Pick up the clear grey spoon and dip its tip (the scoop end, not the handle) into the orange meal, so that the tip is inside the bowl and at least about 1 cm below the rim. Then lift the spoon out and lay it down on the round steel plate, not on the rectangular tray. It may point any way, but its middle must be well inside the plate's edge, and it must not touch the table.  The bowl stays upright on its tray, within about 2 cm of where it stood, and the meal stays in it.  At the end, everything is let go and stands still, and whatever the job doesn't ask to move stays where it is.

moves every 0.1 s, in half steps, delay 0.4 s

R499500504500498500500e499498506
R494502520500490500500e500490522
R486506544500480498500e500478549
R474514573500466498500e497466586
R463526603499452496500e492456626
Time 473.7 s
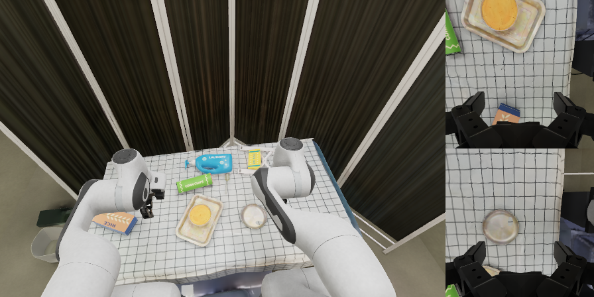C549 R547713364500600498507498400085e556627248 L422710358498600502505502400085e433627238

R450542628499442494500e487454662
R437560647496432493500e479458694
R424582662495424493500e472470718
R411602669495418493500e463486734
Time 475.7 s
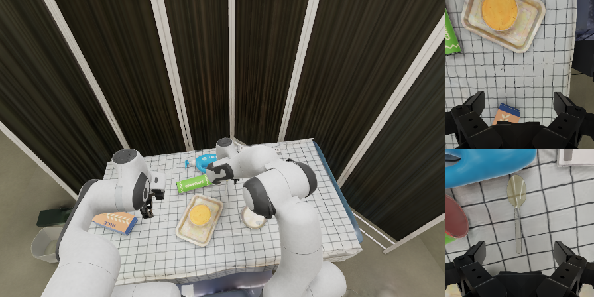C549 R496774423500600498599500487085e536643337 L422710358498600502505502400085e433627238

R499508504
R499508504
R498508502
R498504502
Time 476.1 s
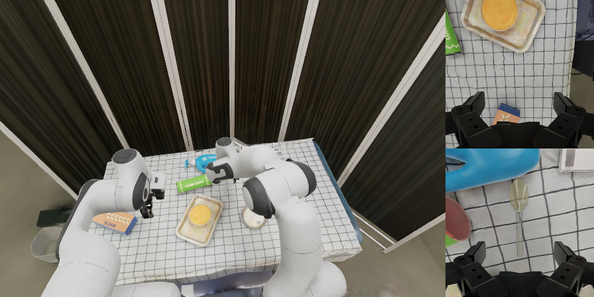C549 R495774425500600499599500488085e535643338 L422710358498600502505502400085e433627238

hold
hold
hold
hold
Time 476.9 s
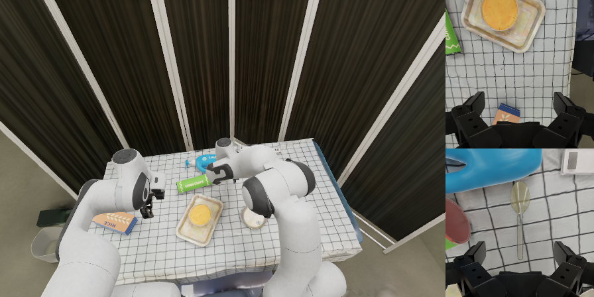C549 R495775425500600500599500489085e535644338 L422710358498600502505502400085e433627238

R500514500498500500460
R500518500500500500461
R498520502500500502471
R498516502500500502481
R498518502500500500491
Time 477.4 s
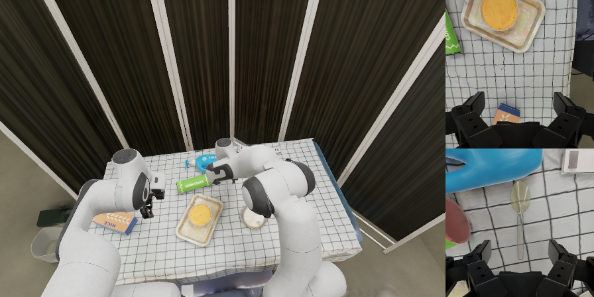C549 R495775425501600500599499489067e535644339 L422710358498600502505502400085e433627238

R498518502
R499516504
R499518504
R499518504
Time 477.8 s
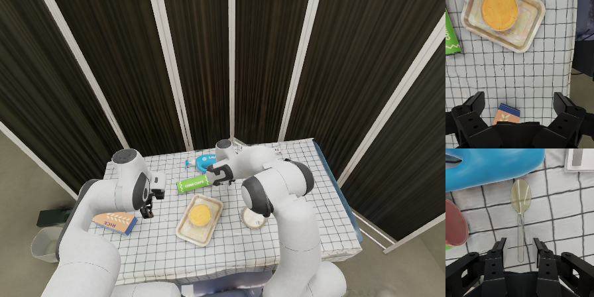C549 R495778425500600500599500489033e535645340 L422710358498600502505502400085e433627238

R501516504
R501518504
R501518504
R501516504
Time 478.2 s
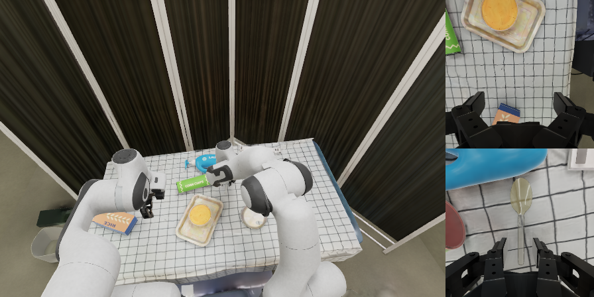C549 R495780425500600499599500489033e534646341 L422710358498600502505502400085e433627238

R501518504
R501520504
R501518506
R501516506
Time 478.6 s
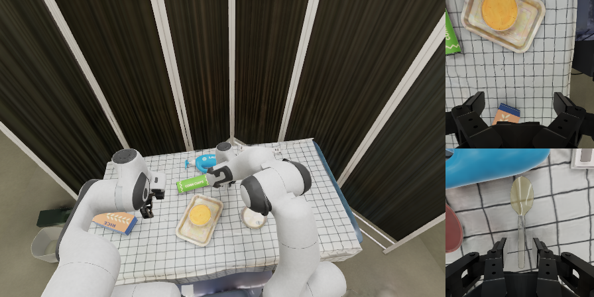C549 R495783425500600499599500489033e534648342 L422710358498600502505502400085e433627238

R501516506
R503516505
R503518505
R503520504
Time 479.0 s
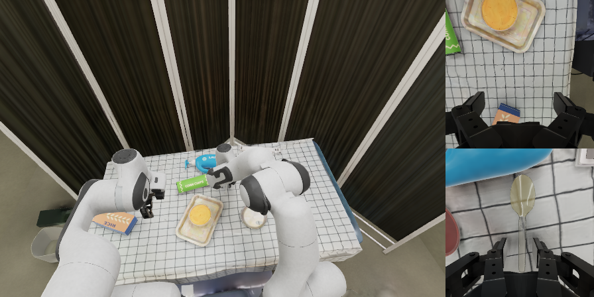C549 R495785425500600499599500490033e534649343 L422710358498600502505502400085e433627238

R500500500500500500500
hold
hold
hold
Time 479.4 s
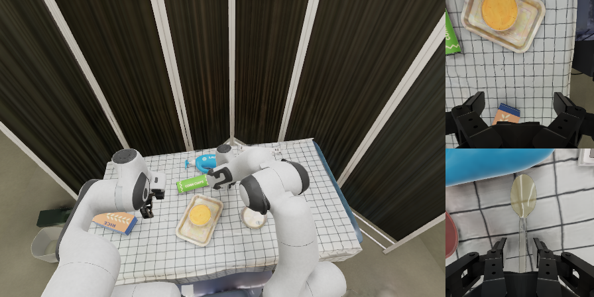C549 R494786425500600499599500490033e534650343 L422710358498600502505502400085e433627238

R500498500500500500493
R500496500500500500493
R502496500500500500469
R504498499500500500474
R504498499500500500478
R506498499500500500487
R506498499500500500492
R506498499500500500492
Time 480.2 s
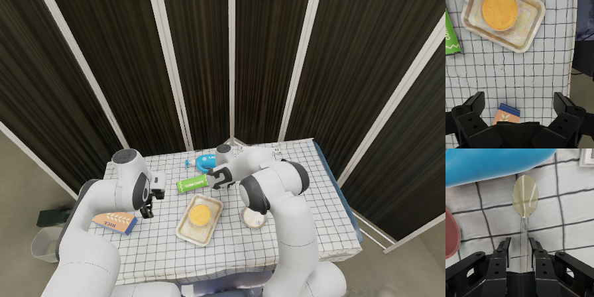C549 R494786425500600499599500490018e534650343 L422710358498600502505502400085e433627238

R503494485500500500492
R500490471
R498482462
R499474453
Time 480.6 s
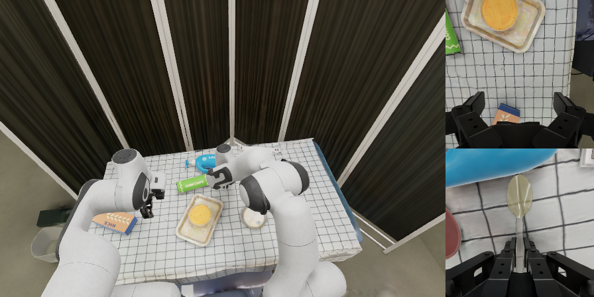C549 R494786425500600499599500490008e534649343 L422710358498600502505502400085e433627238

R498454458
R497434466
R497430474
R499434476
R503454473
R503472473494504499492
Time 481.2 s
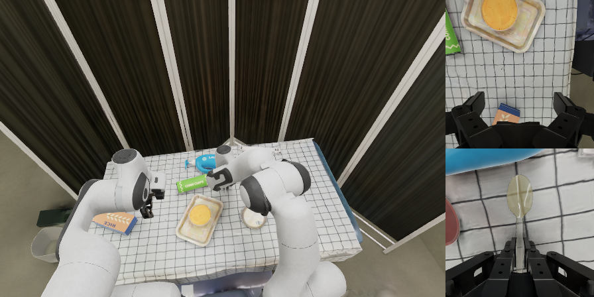C549 R494784422500600499600500491008e534647341 L422710358498600502505502400085e433627238

R503484473494504499492
R501490473494504499492
R501490475494504499492
R499490476494504499492
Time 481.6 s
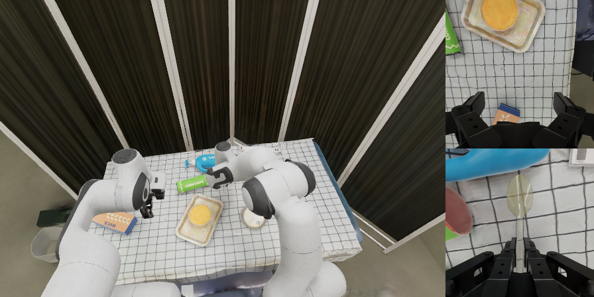C549 R493776422499600502600501491008e535643337 L422710358498600502505502400085e433627238

R498488480496504499492
R499490486
R500492492
R499498496
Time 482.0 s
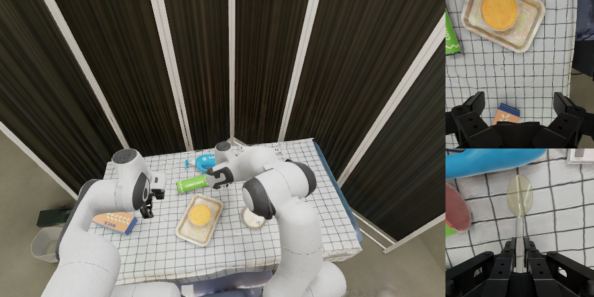C549 R494776421500600501600500491008e535642337 L422710358498600502505502400085e433627238

hold
hold
R498504502
R501502504
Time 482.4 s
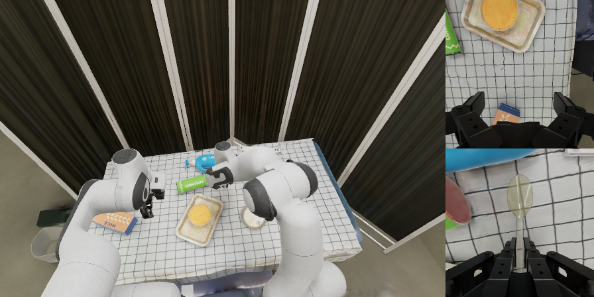C549 R494774419500600499599500490008e535641335 L422710358498600502505502400085e433627238

R501502504
R501502504
R501502504
R501502504
R501502504
R501502504
R499502504
R499502504
R498502502
R499502504
R499502504
R490488492493502504492
R482474479485504505492
R462454452471508508492
R447436429462510512492
R441432420462510512492
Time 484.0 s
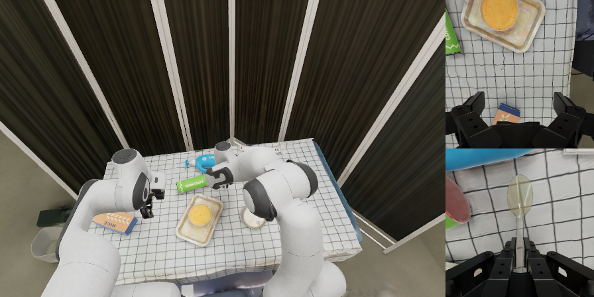C549 R494774418500600499599500489008e535641335 L422710358498600502505502400085e433627238

R445436419465508511492
R451444420467508511492
R470462441477506507492
R472468440477506507492
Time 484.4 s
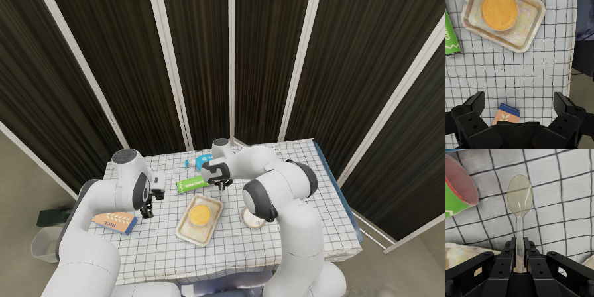C549 R488770411497599485599501483008e535640334 L422710358498600502505502400085e433627238

R469470435475508507492
R460466424471510508492
R470470443478508504492
R468470439478510504492
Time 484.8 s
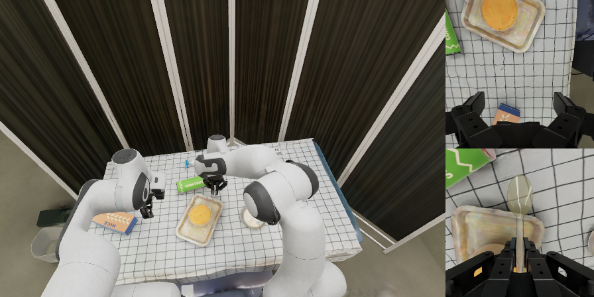C549 R480763401492595471598503480008e535638332 L422710358498600502505502400085e433627238

R464472434474510505492
R458472423471512506492
R470476441478508504492
R468482441476510505492
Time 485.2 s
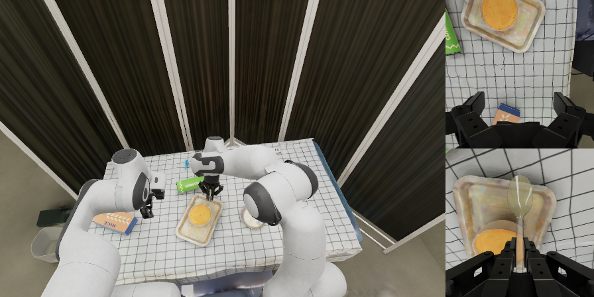C549 R474761391487591459597503476008e535638331 L422710358498600502505502400085e433627238

R464486434471512506492
R464490432469512506492
R464502434471510506492
R468512441476508505492
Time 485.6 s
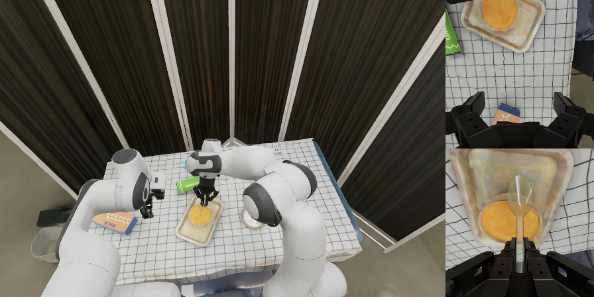C549 R467758382483585449596503472008e534638331 L422710358498600502505502400085e433627238

R473516446480508504492
R478516453482508504492
R489510467488506502492
R496512478492504502492
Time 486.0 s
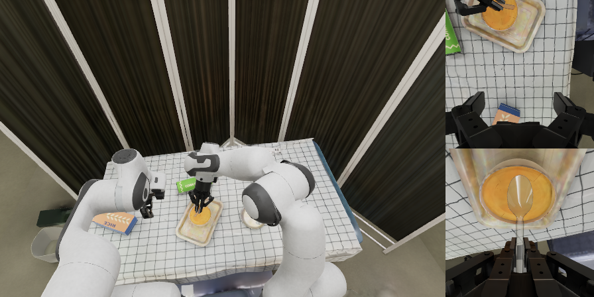C549 R461757373478577440594502467008e534639332 L422710358498600502505502400085e433627238

R499514486
R498516488
R498520490
R496522491
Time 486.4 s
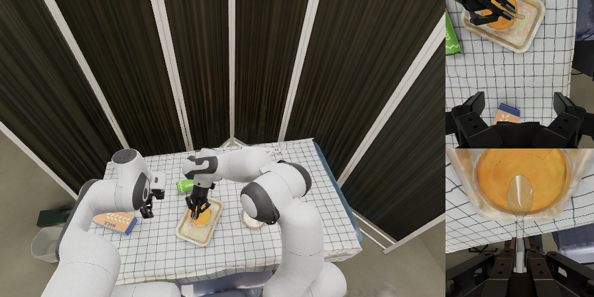C549 R457759366475571435594501465008e533641334 L422710358498600502505502400085e433627238

R496524491
R495524493
R495520495
R495516495
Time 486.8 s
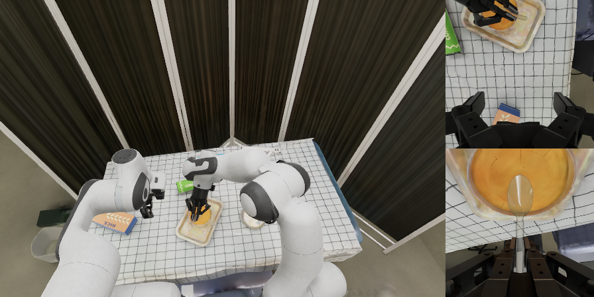C549 R457761365475570433594500465008e532641335 L422710358498600502505502400085e433627238

R497516495
R497516496
R499514496
R502510498
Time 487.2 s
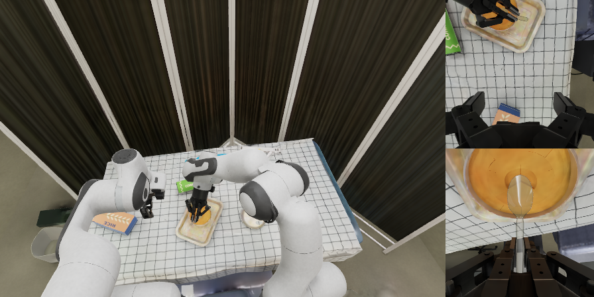C549 R456762364475570433594500465008e532642335 L422710358498600502505502400085e433627238

R502508500
R502504502
R503502504
R505502503
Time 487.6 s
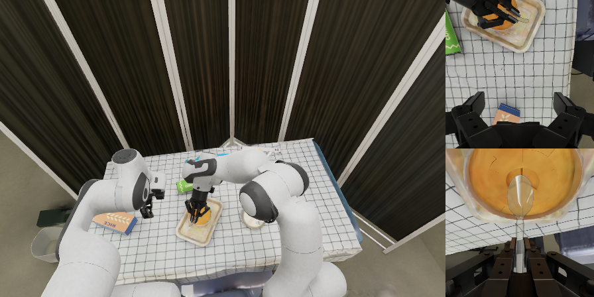C549 R455764364474570434593500464008e532642335 L422710358498600502505502400085e433627238

R505500503
R503500504
R503500504
hold
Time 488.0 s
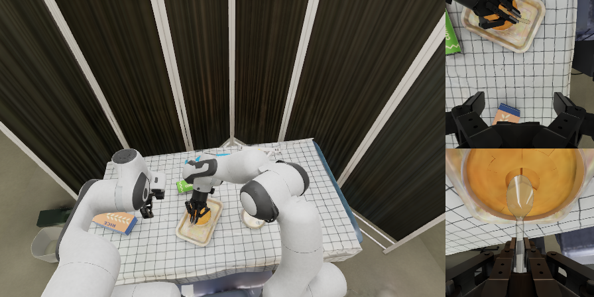C549 R455764364474570434593501464008e532642336 L422710358498600502505502400085e433627238

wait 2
R508482498
R513462495
R540452496509498496492
R566440495517498493492
R572440492519498492492
R587450495524496489492
R597464495528496488492
R605474495530496488492
R586478493524496489492
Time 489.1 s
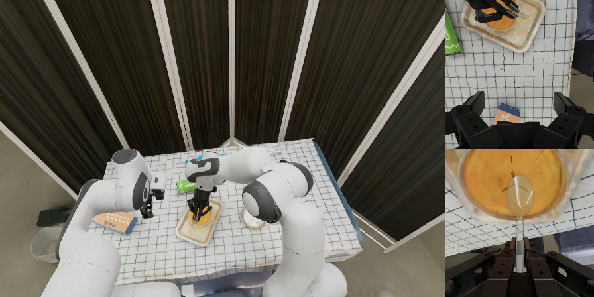C549 R459762365473572436593501462008e534640333 L422710358498600502505502400085e433627238

R589482495524496489492
R592486500524496489492
R598492503526496489492
R582488500521496492492
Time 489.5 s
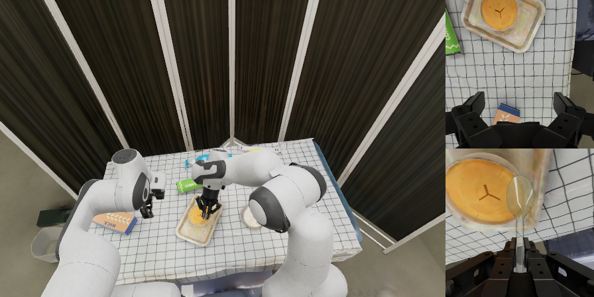C549 R472759367477580445593501462008e538632325 L422710358498600502505502400085e433627238

R584490502521496492492
R587494505521496492492
R595498508523496491492
R578496503519496492492
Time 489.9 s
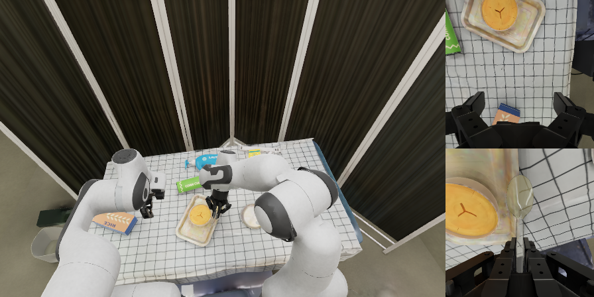C549 R484760368481587454593500462008e541628318 L422710358498600502505502400085e433627238

R578498505521496492492
R581502506523496491492
R588506511524496489492
R573502506519496492492
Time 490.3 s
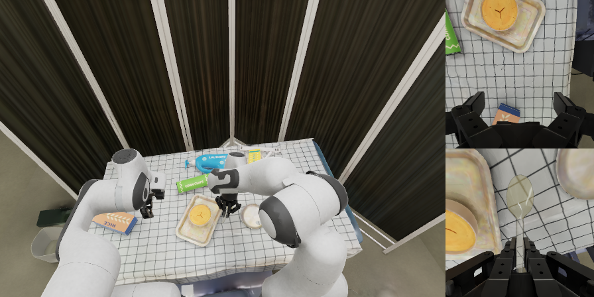C549 R496763370484591462593501462008e543626314 L422710358498600502505502400085e433627238

R575506506521496492492
R575512509522496489492
R576516511524498489492
R577526509524498489492
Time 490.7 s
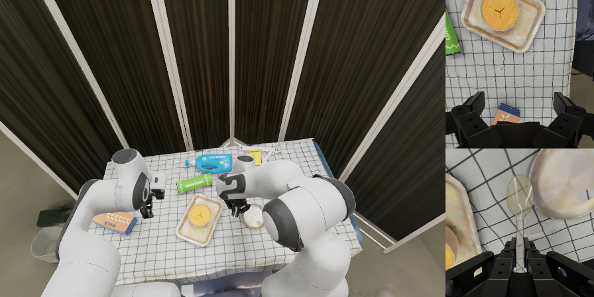C549 R507766372487595471593501463008e545625311 L422710358498600502505502400085e433627238

R576532511524498489492
R561536508517498493492
R546538507509498496492
R524536506
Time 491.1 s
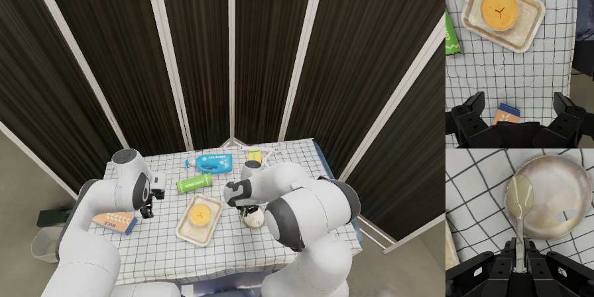C549 R518771375492598481593501463008e547624310 L422710358498600502505502400085e433627238

R512534508
R504530507
R502524508
R500518510
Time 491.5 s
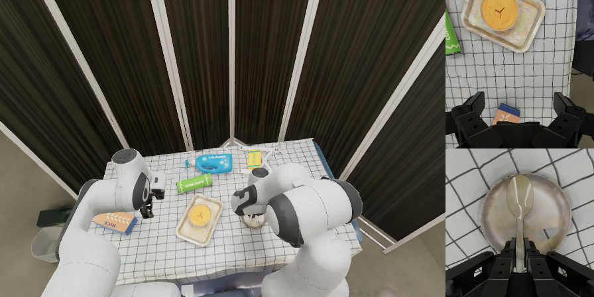C549 R527777375495599490593501463008e548625312 L422710358498600502505502400085e433627238

R500512512
R500504512502498498520
R501498514502498498520
R501496514502498498519
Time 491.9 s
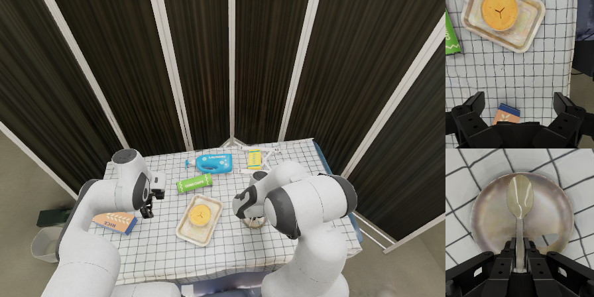C549 R528782375495599490593501463008e548627317 L422710358498600502505502400085e433627238

R499494515502498498510
R496486513
R496480511
R497460505500502498540
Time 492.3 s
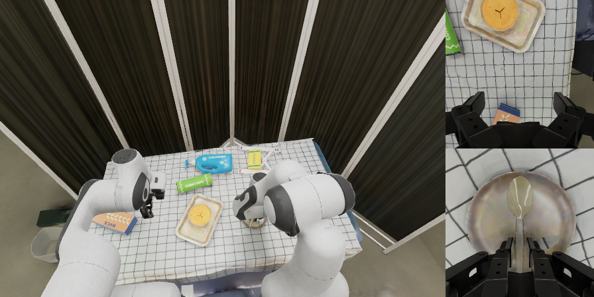C549 R528784375495599490593501464023e548628319 L422710358498600502505502400085e433627238

R498444500498502498540
R499422496498502498540
R499406494498502498540
R498406490498502498535
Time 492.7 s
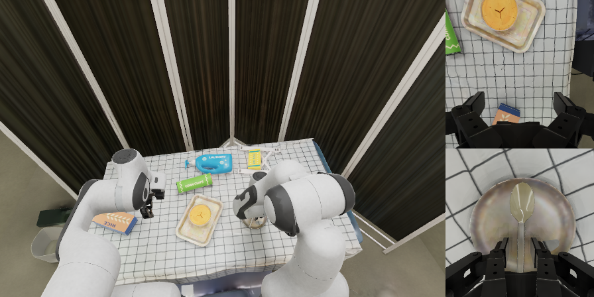C549 R529783377495599491594501465030e548627318 L422710358498600502505502400085e433627238

R497414486496502499526
R499434484496502501516
R496452482496502501507
R496470480
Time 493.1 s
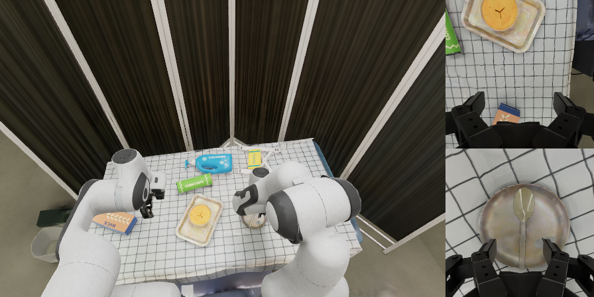C549 R528776378496600492594501465064e548625313 L422710358498600502505502400085e433627238

R496480478494504501500
R496484478494504501500
R496486478494504501500
R496486480
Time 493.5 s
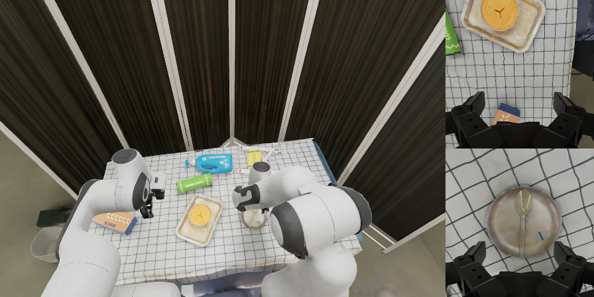C549 R529768379496600492594501465085e549622305 L422710358498600502505502400085e433627238

R496486480
R497486484
R496488489
R498492492
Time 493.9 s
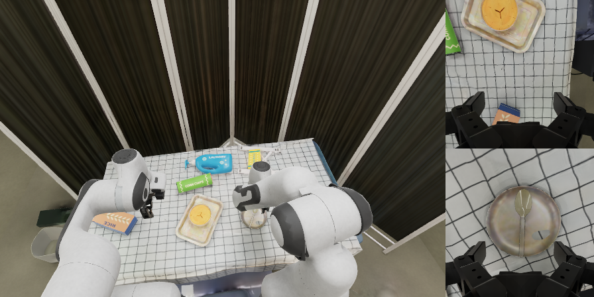C549 R529768379496600492594501465085e549622304 L422710358498600502505502400085e433627238

R499496494
hold
hold
R500504502
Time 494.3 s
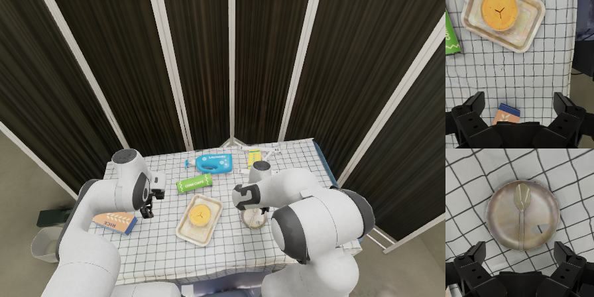C549 R528766377496599490593501464085e549622302 L422710358498600502505502400085e433627238

R501504504
R501502504
R499502504
R499502504
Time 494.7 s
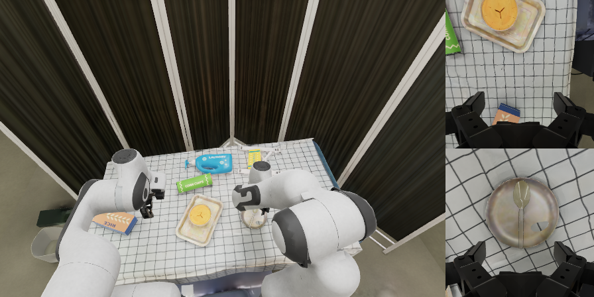C549 R528765376496599490593501464085e549621301 L422710358498600502505502400085e433627238

R498502502
R498502502
R499502504
R499502504
R499502504
R499502504
R499502504
R499502504
R500502502
R500502502
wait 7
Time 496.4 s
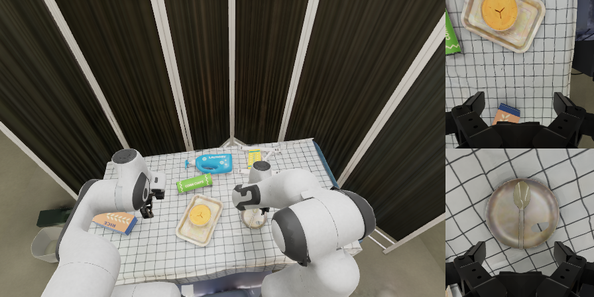C549 R528766376495599490593500464085e549621301 L422710358498600502505502400085e433627238

hold
